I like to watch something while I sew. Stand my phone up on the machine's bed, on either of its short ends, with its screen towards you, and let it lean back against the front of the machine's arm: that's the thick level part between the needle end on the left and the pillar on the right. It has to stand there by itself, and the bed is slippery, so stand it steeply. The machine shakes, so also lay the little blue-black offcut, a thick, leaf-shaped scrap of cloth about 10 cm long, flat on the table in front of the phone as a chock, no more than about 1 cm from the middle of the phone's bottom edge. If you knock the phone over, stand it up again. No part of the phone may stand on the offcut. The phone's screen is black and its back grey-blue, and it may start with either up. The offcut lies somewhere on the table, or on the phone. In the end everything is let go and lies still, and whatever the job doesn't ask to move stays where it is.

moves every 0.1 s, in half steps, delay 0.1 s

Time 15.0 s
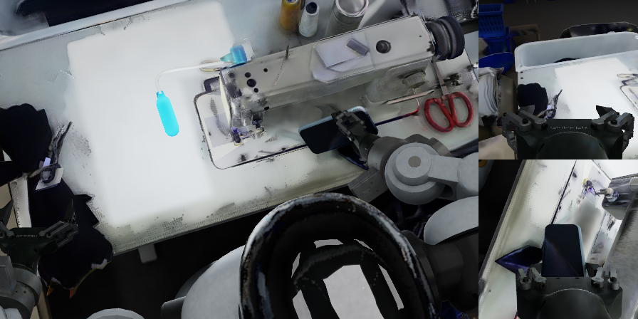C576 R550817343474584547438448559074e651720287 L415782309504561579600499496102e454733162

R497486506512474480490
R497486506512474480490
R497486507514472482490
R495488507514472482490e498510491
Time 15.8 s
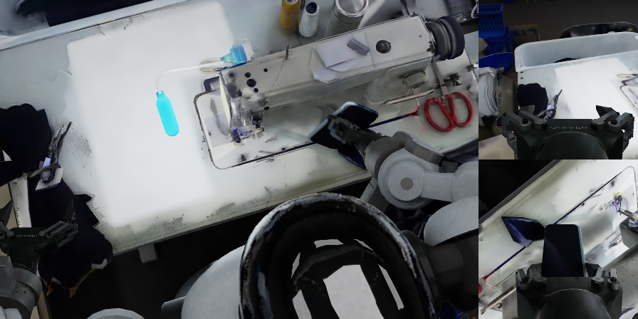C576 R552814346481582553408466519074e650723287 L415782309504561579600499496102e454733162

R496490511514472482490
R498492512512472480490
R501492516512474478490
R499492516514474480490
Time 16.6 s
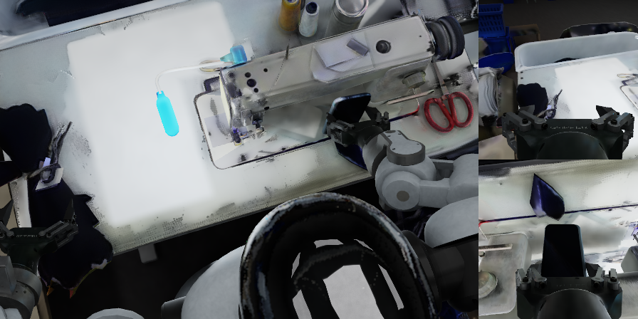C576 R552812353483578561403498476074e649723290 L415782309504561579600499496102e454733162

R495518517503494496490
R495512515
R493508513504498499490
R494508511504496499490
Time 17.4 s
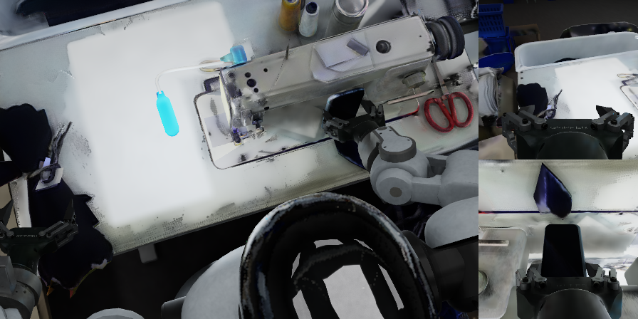C576 R552817357483577562405503470074e647727291 L415782309504561579600499496102e454733162

R495498505
R495496503
R495496503
R496498501
R496498501
R496498501
hold
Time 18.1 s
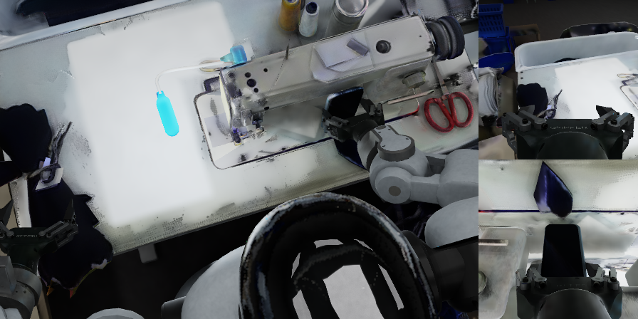C576 R551817357483577562405503470074e647728291 L415782309504561579600499496102e454733162

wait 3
R500504500498500498490
R500510500494500497490
R502512500
R503508505496500499490
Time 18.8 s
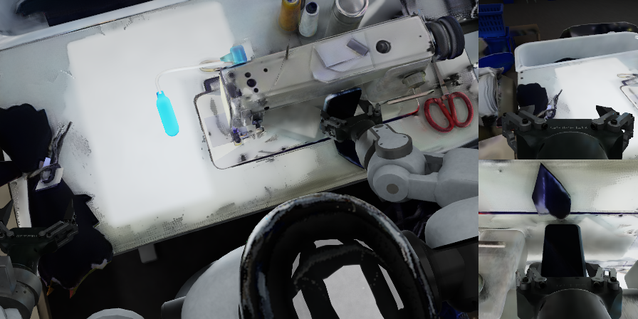C576 R551818357483578560405503470074e646728291 L415782309504561579600499496102e454733162

R502510502
R504508503
R502508500498500498490
R500508498
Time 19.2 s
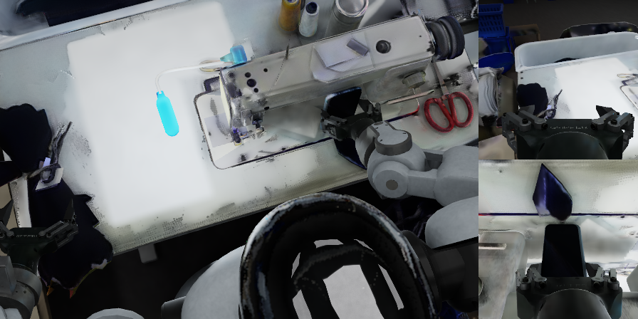C576 R551820357483579559405503470074e646729292 L415782309504561579600499496102e454733162

R502508498
R504508499
R502508500
R500508498
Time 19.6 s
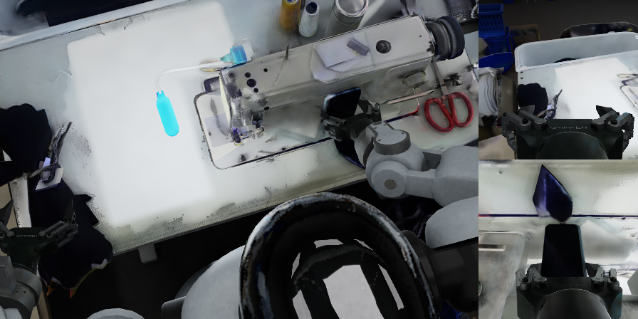C576 R551821357484579559405503470074e646730292 L415782309504561579600499496102e454733162

R500500500
R500500500
hold
hold
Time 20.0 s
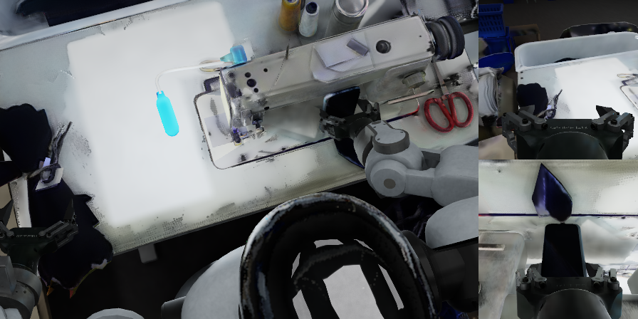C576 R551821358484579559405503470074e645730292 L415782309504561579600499496102e454733162

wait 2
R503502496
R505502495496500499490
R505502495494500497490
R505500495494500497490
R503500496498500500521
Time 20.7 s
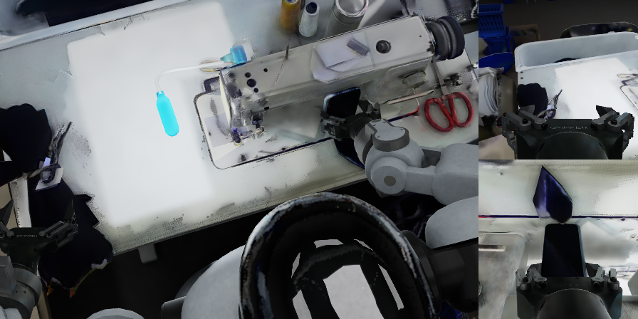C576 R551821357485581557405503470074e646730292 L415782309504561579600499496102e454733162

R502500498500500500521
R502502498500500500516
R502502498498500500505
R502502498
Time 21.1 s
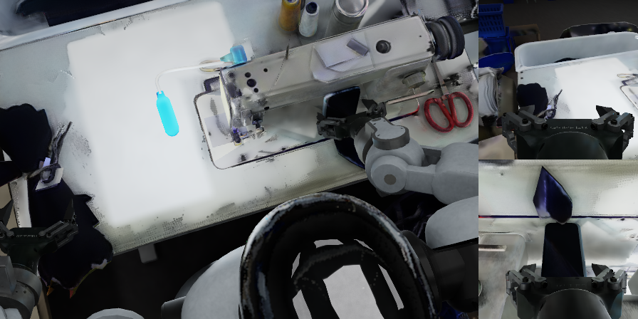C576 R551821357485581556405503470093e646729292 L415782309504561579600499496102e454733162

hold
hold
R507482485
R509462471
R523446464
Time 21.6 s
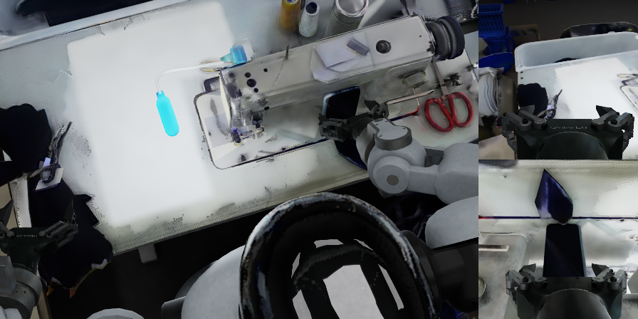C576 R553817354485581556405503470094e648724292 L415782309504561579600499496102e454733162

R535440464
R556444474
R566450482
R578452488
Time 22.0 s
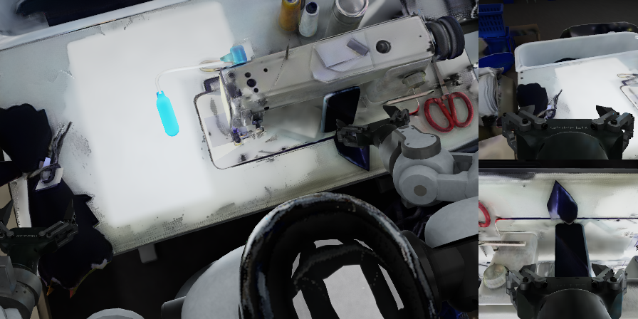C576 R561807349484581556405502470094e652707292 L415782309504561579600499496102e454733162

R579452488
R548472493
R519494495
R499502494
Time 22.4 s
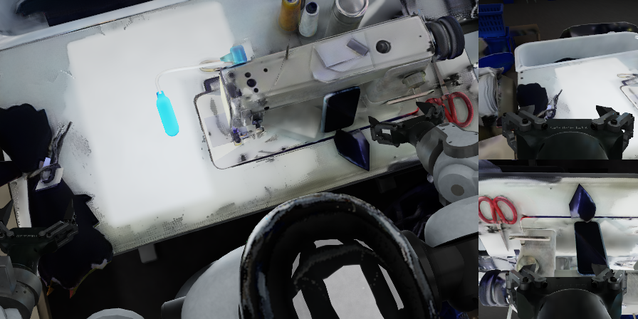C576 R573800349485581556405503470094e653681294 L415782309504561579600499496102e454733162

R501502496
R501504496
hold
hold
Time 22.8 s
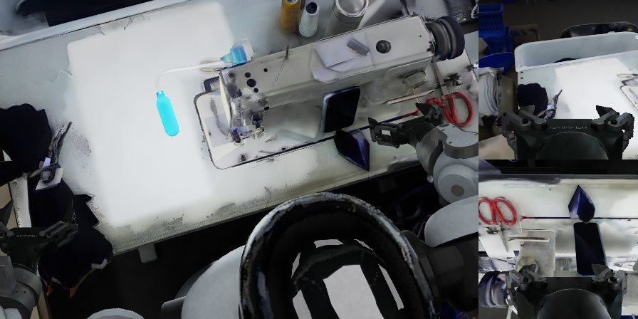C576 R572800348485581556405503470094e653681294 L415782309504561579600499496102e454733162

hold
hold
hold
hold
